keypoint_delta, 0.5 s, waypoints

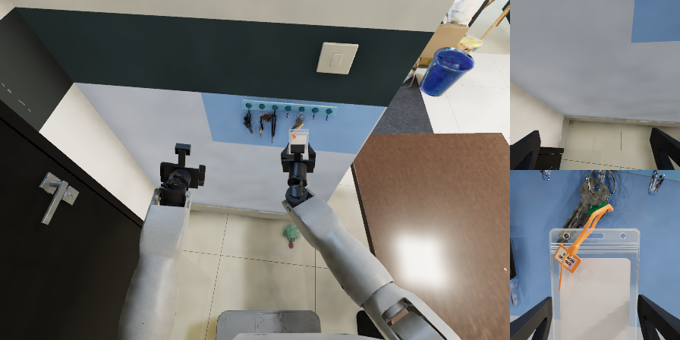R 149 725 517, 12 8 99, 98 -14 -11, 67. L -235 726 433, -9 62 78, 98 17 -2, 89. Base. Camera 941, 0 86 50, 100 1 0

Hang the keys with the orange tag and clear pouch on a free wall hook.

R500517507505482501494485501 B500500500
